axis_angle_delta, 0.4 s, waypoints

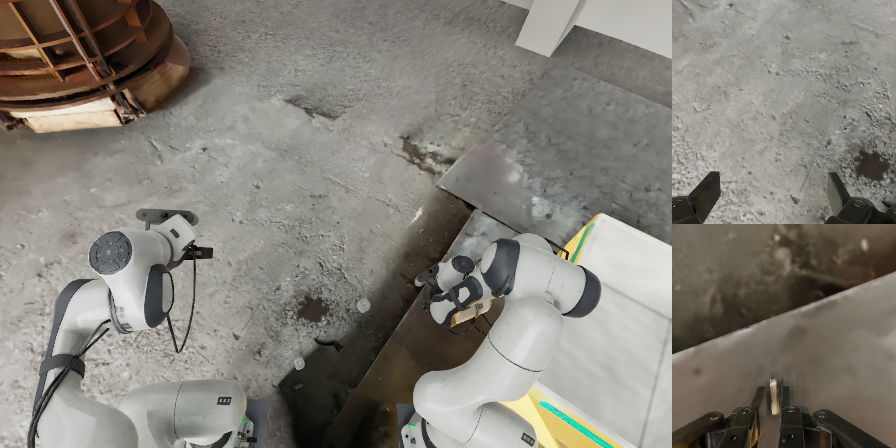R 424 -375 42, 2 2 -100, 59 -81 -1, 16. L 352 368 535, 51 2 -86, 0 -100 -2, 87. Camera -111 -2 1353, 57 0 -82, 2 -100 2

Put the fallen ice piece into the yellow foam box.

right position: -0.9 2.0 4.9; rotation: 0.13 -0.31 -0.94 0.2; gripper: 2.8
left position: 0.0 0.0 0.0
